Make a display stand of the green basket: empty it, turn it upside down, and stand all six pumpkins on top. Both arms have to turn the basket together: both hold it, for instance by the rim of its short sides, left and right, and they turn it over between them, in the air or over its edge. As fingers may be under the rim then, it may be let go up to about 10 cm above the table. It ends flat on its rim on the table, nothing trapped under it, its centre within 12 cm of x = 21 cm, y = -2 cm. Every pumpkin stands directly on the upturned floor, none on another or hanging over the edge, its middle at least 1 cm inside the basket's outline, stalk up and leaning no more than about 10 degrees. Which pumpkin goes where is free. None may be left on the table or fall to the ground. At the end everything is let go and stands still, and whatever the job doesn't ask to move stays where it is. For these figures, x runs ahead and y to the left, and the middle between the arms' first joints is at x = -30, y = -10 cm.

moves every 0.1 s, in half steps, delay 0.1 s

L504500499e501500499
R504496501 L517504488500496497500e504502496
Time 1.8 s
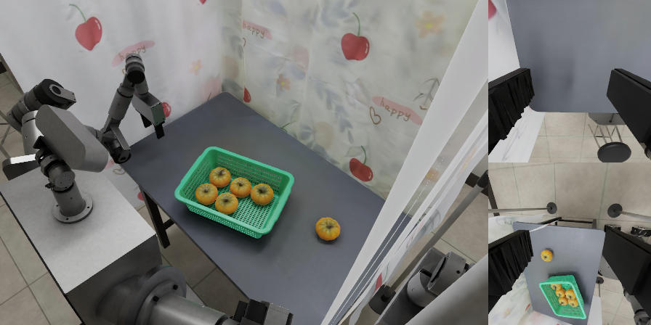C550 R574670306520596518433527431072e520586234 L417735489501600501570500429072e386720467

R503496503 L534504480500492497500e508500494
L549502472500492494500e514498494
R503498503 L562502462498490493500e520498491
R504498501 L567502451497488492500e522498488
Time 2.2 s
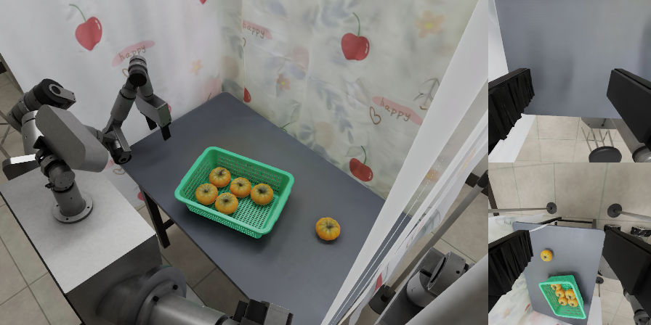C550 R574670306520596518433527431072e520586234 L425734486505600502575498434072e388719467

L571502441497486492500e524498487
L572502431494486492500e527496487
L571500424493486493500e527496487
L565500421493486493500e527496487
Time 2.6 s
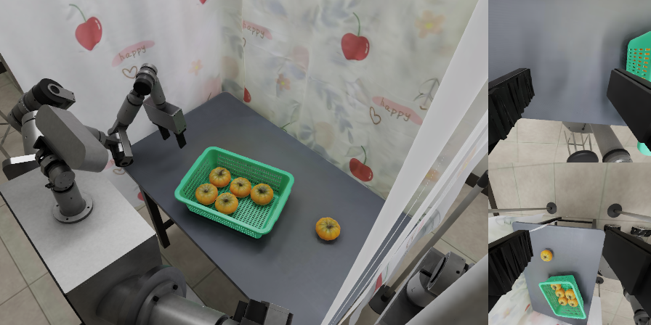C550 R574670306520596518433527431072e520586234 L440734473511599499582490443072e393718464

L558500420491486494500e525496485
L548500421490486496500e522496485
L540500427491490497500e520498486
L529502439493492499500e514498488
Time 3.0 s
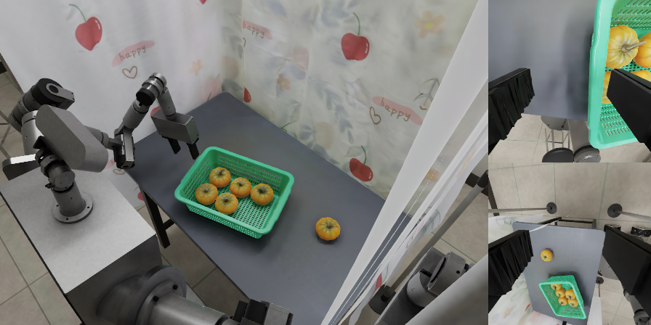C550 R574670306520596518433527431072e520586234 L452733458516599495587483454072e399717462

L520504453494494497500e508500491
L511504472e504502493
L503504486e501502496
L500504494
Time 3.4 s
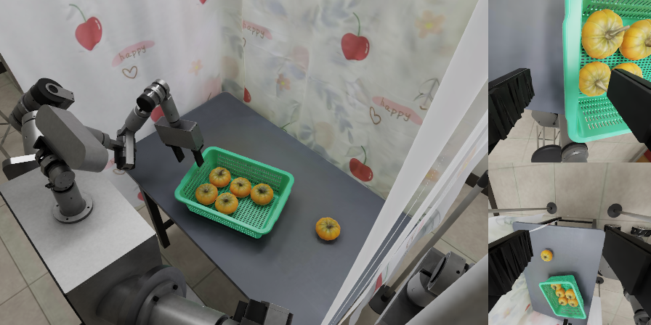C550 R574670306520596518433527431072e520586234 L456733450518598493588481458072e401717461

L500504497
L499504496
L500504494
L499504496
L499504496
L500504497
L500504497
L500504497
L499504496
L499504496
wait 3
L500510492499498501474
L501518484499498501474
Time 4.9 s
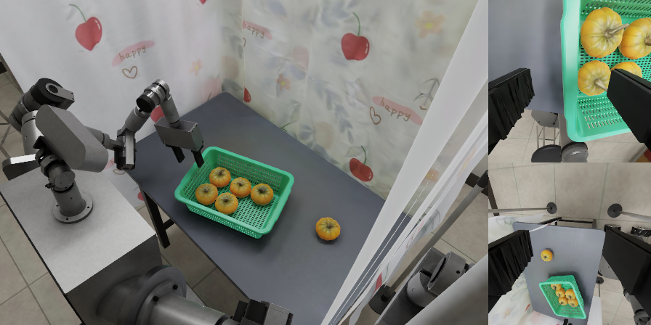C550 R574670306520596518433527431072e520586234 L456733449518598492588480457062e401717461

L498522482500500500494
L498522482
L500524486
L501526490
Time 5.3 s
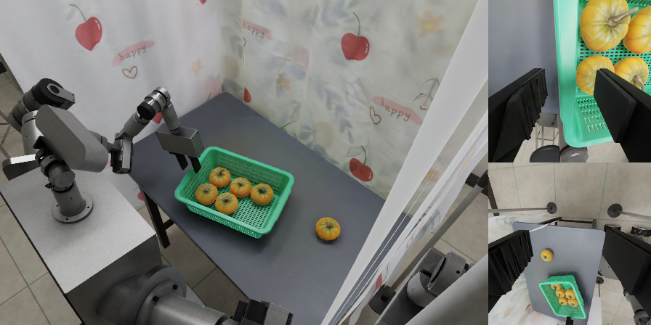C550 R574670306520596518433527431072e520586234 L456738446518598492588480458046e398719458

L501526493
L503526494
L501516499500500500460
L499506501500500500460
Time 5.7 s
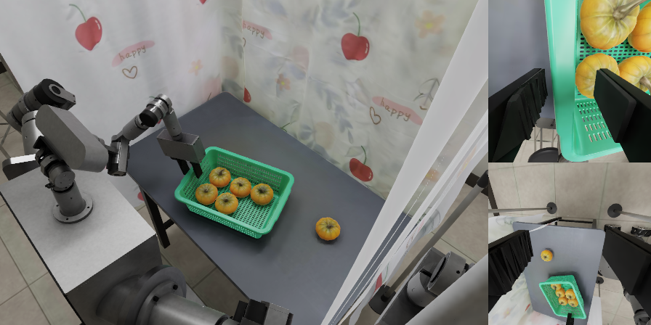C550 R574670306520596518433527431072e520586234 L457742444518598492588480458033e396721457

L500502500499500501479
L500500500500500500485
L499500499500500500485
L499500499500500500485
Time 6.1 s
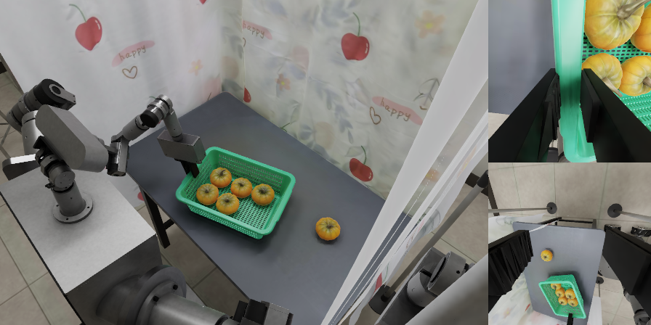C550 R574670306520596518433527431072e520586234 L457743444518598492588480458017e395721458

L507500510500506500490
L512502520500510500490
L512502525500512500490
L509500520500508500490
L510500518501506501490
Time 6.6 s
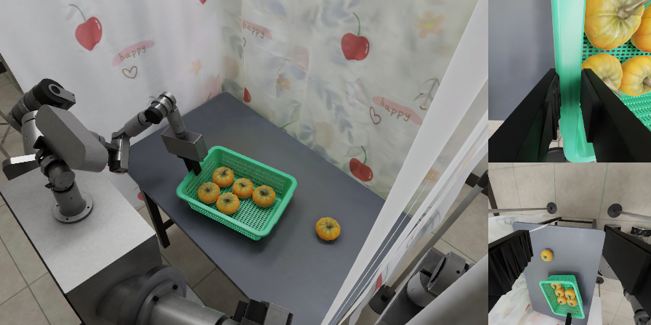C550 R574670306520596518433527431072e520586234 L459743447517598490585480451017e396719460

L513500521501510501490
L515500525500512500490
L509500520500508500490
L509500517500508500490
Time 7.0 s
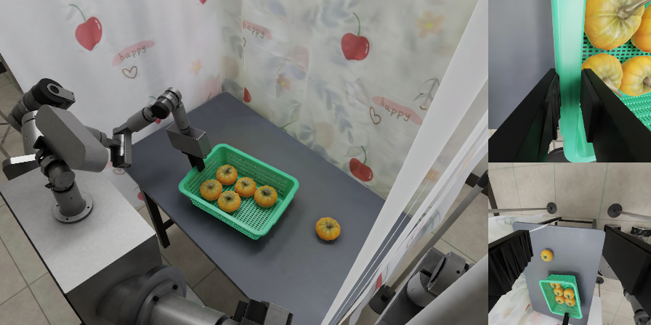C550 R574670306520596518433527431072e520586234 L462743451517598489582480446017e397717464

L513500521500510500490
L515500525500510500490
L510500518500508500490
L512500517500508500490
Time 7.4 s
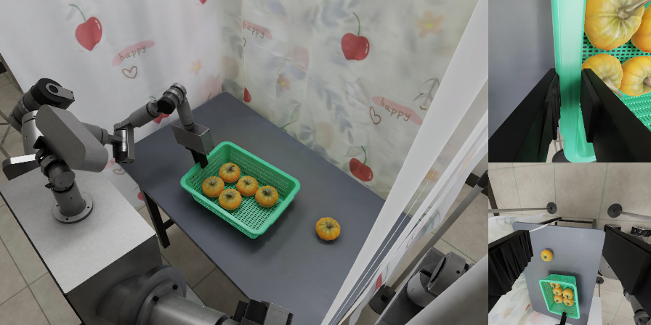C550 R574670306520596518433527431072e520586234 L464743455516598488578480440017e398714467

L514502520500510500490
L516502524500510500490
L512500517501508501490
L513500515501508501490
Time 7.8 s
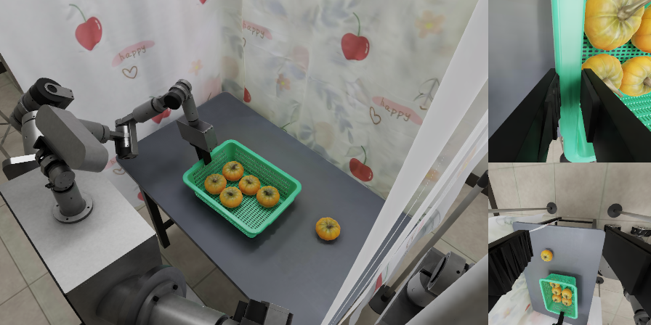C550 R574670306520596518433527431072e520586234 L467743459515598487573480435017e399712470

L516500518500510500490
L515500522500510500490
L512500517500508500490
L504500507500504500525
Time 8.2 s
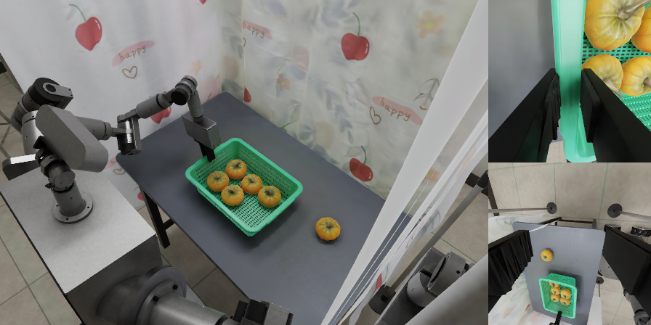C550 R574670306520596518433527431072e520586234 L470743463514598486569480430017e401709472

L501500501500500500525
L500500500500500500514
hold
hold
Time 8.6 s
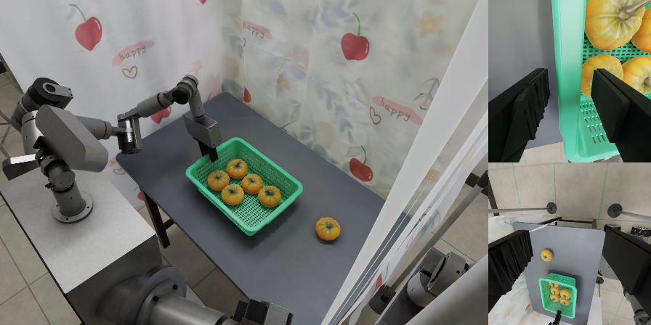C550 R574670306520596518433527431072e520586234 L471743464514598486568480429041e402708472

hold
L497476503500500500506
L493452507500500500506
L494442509
L494442509
L499466504
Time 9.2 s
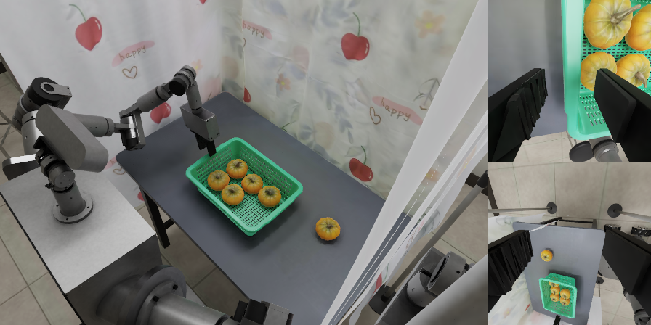C550 R574670306520596518433527431072e520586234 L469734465513598486568481429046e404706474

L501490501
hold
hold
L500502497501498501500e504498499
L504506490504492504500e511498494
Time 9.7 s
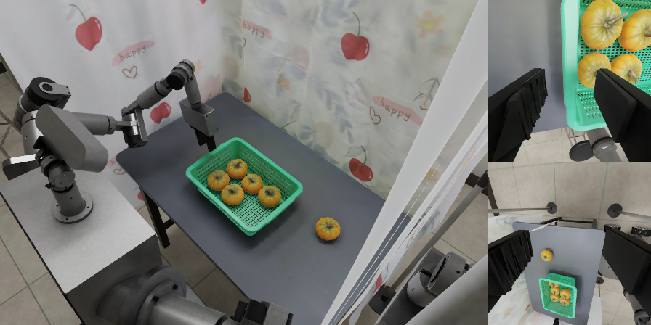C550 R574670306520596518433527431072e520586234 L469731466514598487568481429046e406704475

L510510484511486508500e520496488
L514512477517480508500e527494484
L516512471521476507500e529492478
L519512469526472505500e533492474
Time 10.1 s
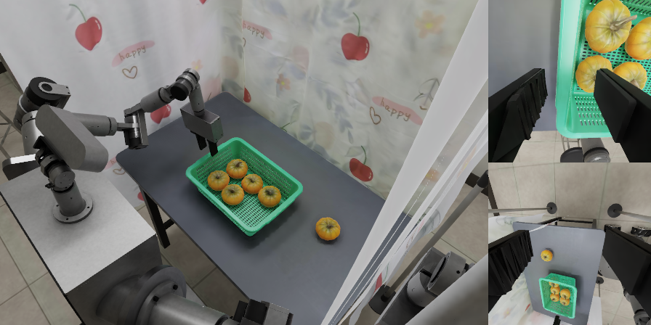C550 R574670306520596518433527431072e520586234 L471733462509600497578491438046e409703472

L522508466530472501500e538490470
L522506466531474497500e536490468
L522502466528474494500e532490470
L521498470524476490500e529490473
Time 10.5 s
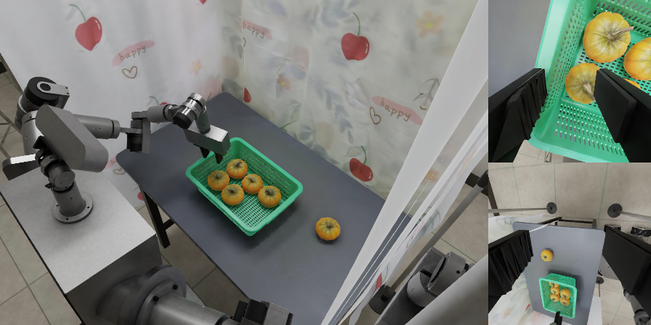C550 R574670306520596518433527431072e520586234 L475735455508598520590502457046e416701466

L519496474521482487500e524494476
L514498480517488491500e517496480
L508498486510494496500e512496487
L504498493e504498496
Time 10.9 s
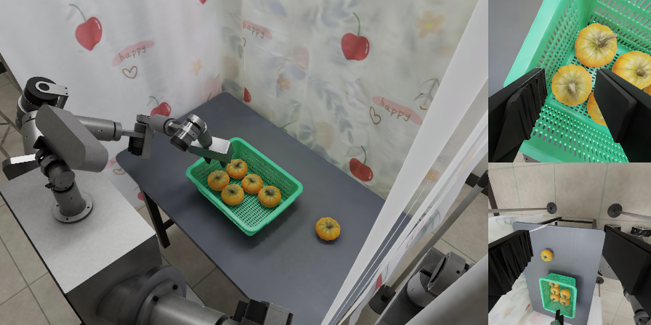C550 R574670306520596518433527431072e520586234 L479735450511593534595500468046e421700462

hold
hold
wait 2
L500510497500498500491
L498520493500496500491
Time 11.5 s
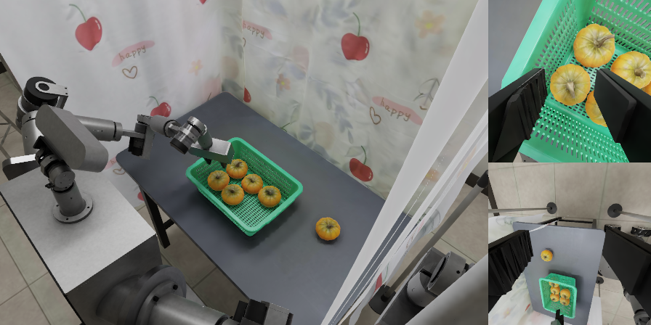C550 R574670306520596518433527431072e520586234 L479735450511593535595500469043e421700461

L498524493500496500500
L500524492500496500500
L498524493500494500500
L498524493
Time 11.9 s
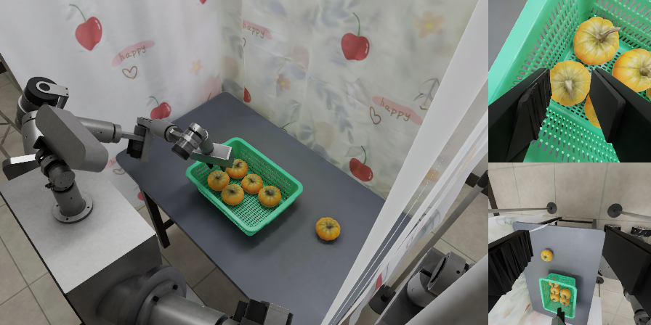C550 R574670306520596518433527431072e520586234 L479739448511593536596500472037e421701459

L498526493500496500500
L499526496500494500500
L499524499e497498506
L499524499500496500500e497498509
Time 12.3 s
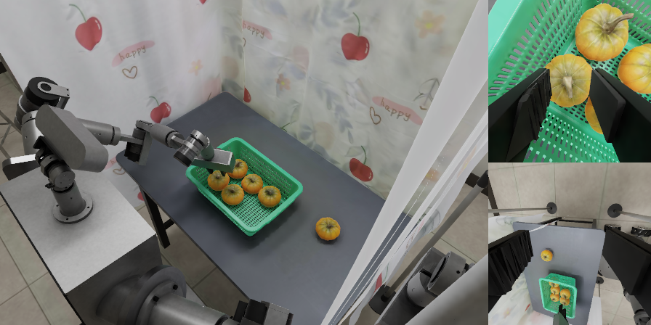C550 R574670306520596518433527431072e520586234 L479744447510593536597499476037e420703458

L499524501
L500526500
L499514501500500500463
L497504500500500500463
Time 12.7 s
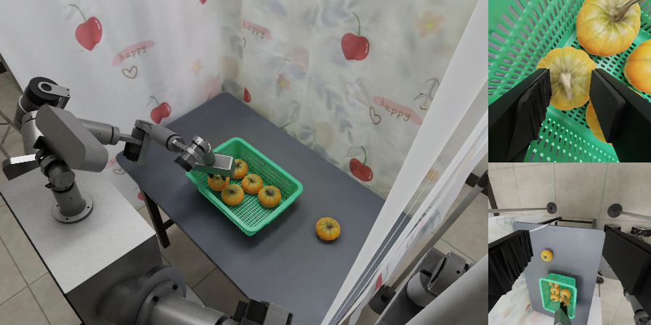C550 R574670306520596518433527431072e520586234 L479749446509593536597499477025e419704459

L500500500500500500489
hold
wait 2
L500456500
L500412500
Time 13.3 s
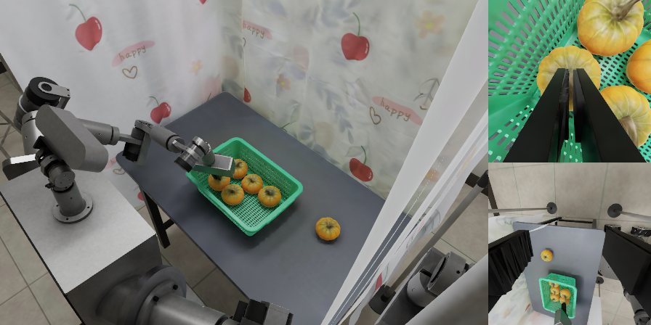C550 R574670306520596518433527431072e520586234 L478748447508593536597500477004e419703459

L502396510
L498400523
L490416548
L483430570
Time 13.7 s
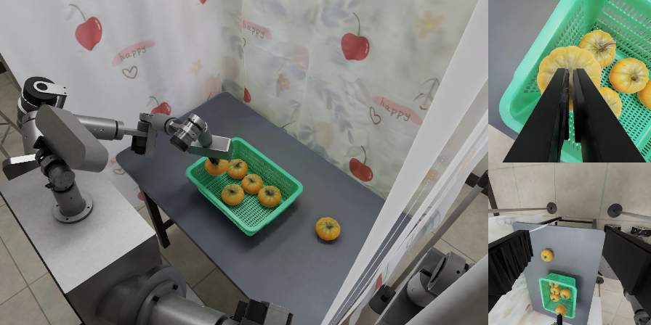C550 R574670306520596518433527431072e520586234 L477728451509593537597500477004e424696462

L477436581e486462561
L477438584e481460560
L477438584
L477440584
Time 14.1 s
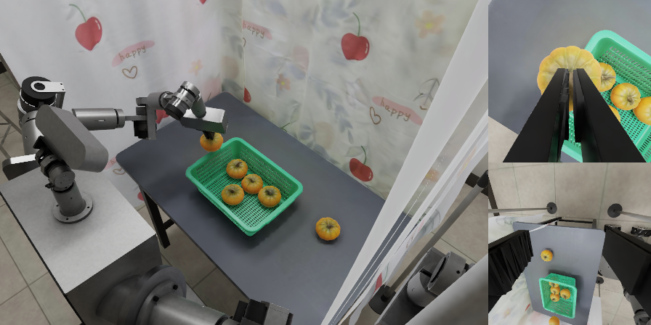C550 R574670306520596518433527431072e520586234 L473715467509593536597500477004e421689473

L487464548
L496488513
hold
hold
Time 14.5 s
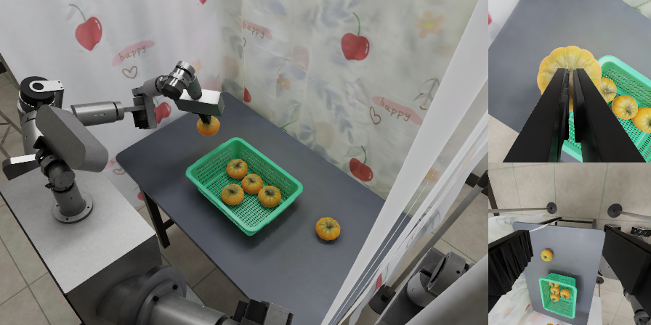C550 R574670306520596518433527431072e520586234 L470708476509593536598500478004e418686478

hold
L504516513497496500497e492512500
L511560546491488497497e466542503
L503610595489478495497e434572505
L473646641494472497497e410590504
L437656664503474503497e400586498
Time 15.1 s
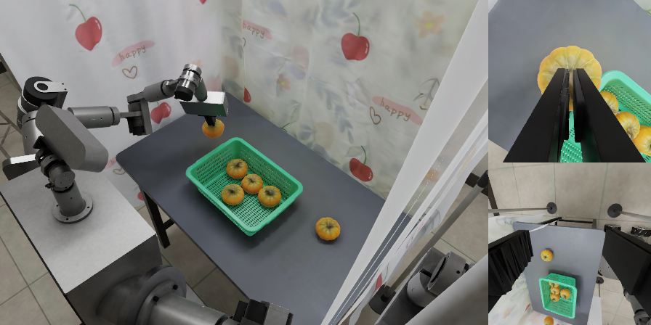C550 R574670306520596518433527431072e520586234 L472724490509594532599495487004e410694479

L412638649507478510497e408568495
L425592598507486510497e439540494
L465538539503494506497e474516498
L490508507
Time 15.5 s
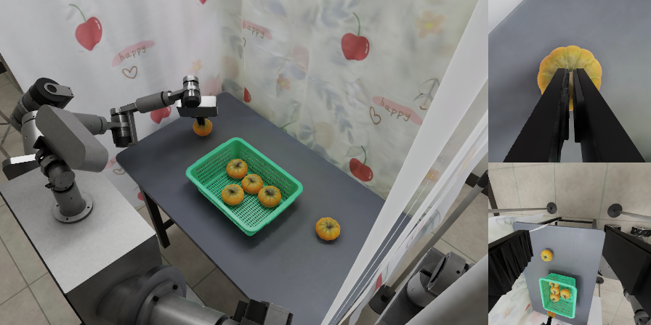C550 R574670306520596518433527431072e520586234 L458748515500593537600500501004e394707478

hold
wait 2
L500508500
L500520500
L500514500500500500527
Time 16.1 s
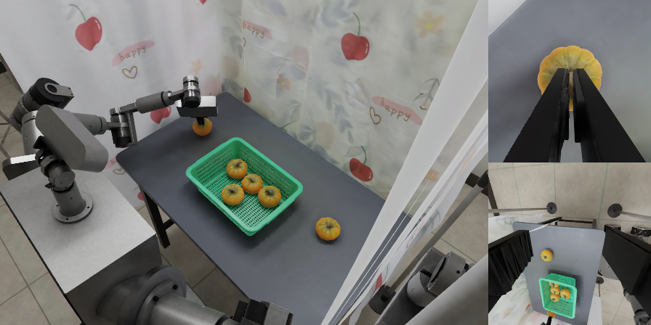C550 R574670306520596518433527431072e520586234 L458748516500593537600499501004e394707478

L500504500500500500527
L500500500500500500512
hold
hold
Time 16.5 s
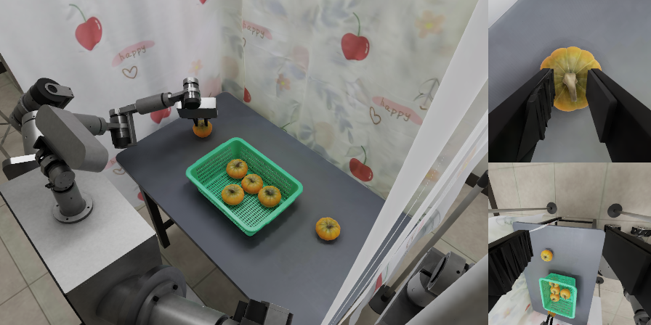C550 R574670306520596518433527431072e520586234 L458750516500593537600500501030e394708478

hold
L500470500500500500516
L500438500500502500516
L506426500
L504426501
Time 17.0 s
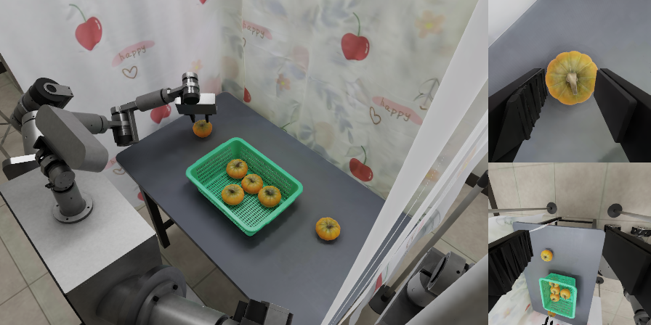C550 R574670306520596518433527431072e520586234 L458742516499593537600500500046e395706479

L503456500
L503488500
hold
hold
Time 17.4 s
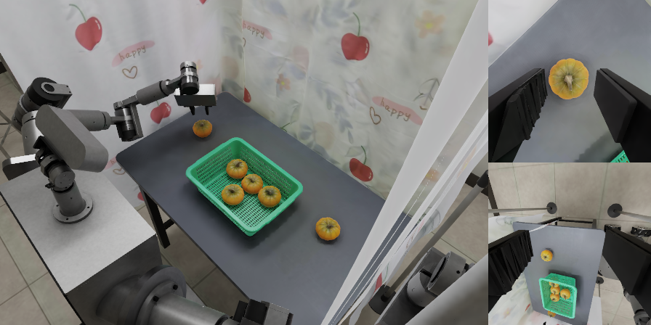C550 R574670306520596518433527431072e520586234 L459734516501593538600499500046e398702481

L511496497501506499500e501496501
L542488485503526497500e506488508
L577480466503550497500e512474514
L604474444504570496500e516462521
L615472422504584496500e516454524
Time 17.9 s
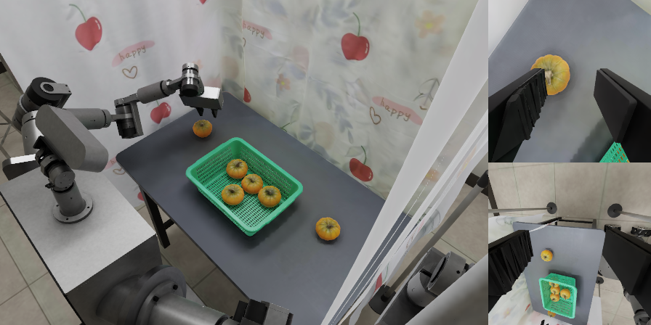C550 R574670306520596518433527431072e520586234 L470732510512592537596498473046e400699483

L608478399506592500500e517448525
L593488381507594501500e517444525
L570502373506592503500e513444524
L544514376503586506500e510448521
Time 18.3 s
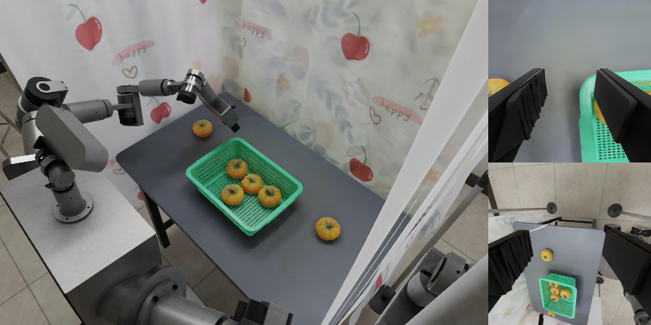C550 R574670306520596518433527431072e520586234 L492729486535591523557499418046e403688488

L522520391500574506500e509452517
L505522408499558504500e506460514
L496520435499542504500e504468510
L495512465500524503500e503480506
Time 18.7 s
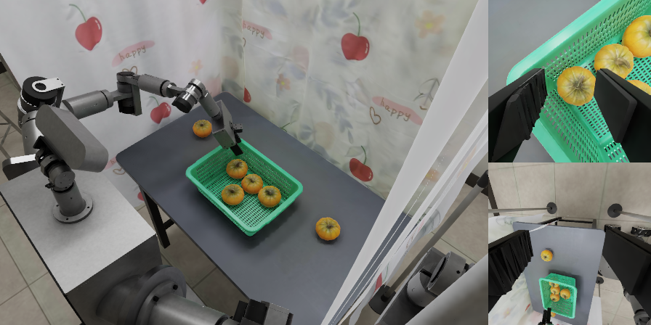C550 R574670306520596518433527431072e520586234 L496733464538592503509500400046e404679491

L497504489501508501500e501492501
hold
hold
hold
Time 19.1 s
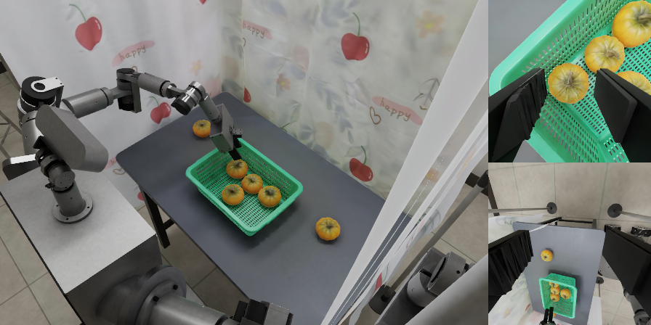C550 R574670306520596518433527431072e520586234 L496734461538593501502500400046e405677492

hold
L500510500500506500491
L500520500500510500491
L500524500499510501495
L499526501499510501500
L499524501500510500500
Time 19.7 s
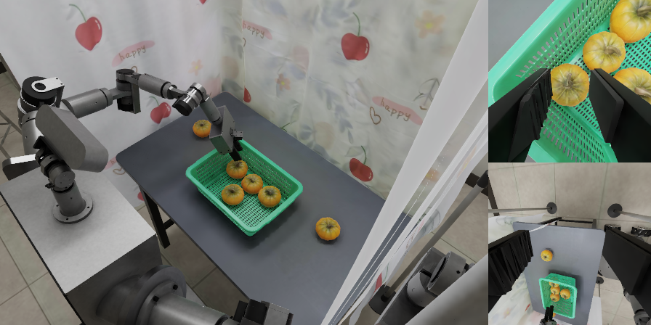C550 R574670306520596518433527431072e520586234 L496737461538593498494500400036e404678492

L499526501500510500500
L499526501500510500500
L499524501500510500500
L500524500500510500500
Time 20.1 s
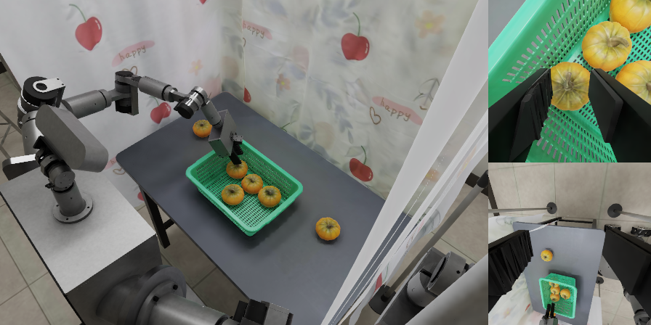C550 R574670306520596518433527431072e520586234 L496743461538592495486500401035e402680492

L499526501500510500500
L499526501500506500500
L500524500
L499514499501500501465
